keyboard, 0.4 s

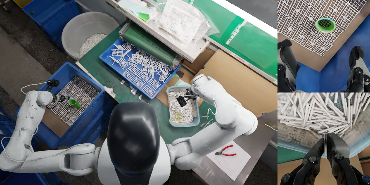R 341 1037 301, -4 100 -1, -48 -1 88, 4. L -571 1029 292, 1 96 27, 100 0 -4, 91. Camera 1124, -1 95 31, 100 2 0

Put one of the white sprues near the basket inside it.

R> a8 f41 w4 e2 x2
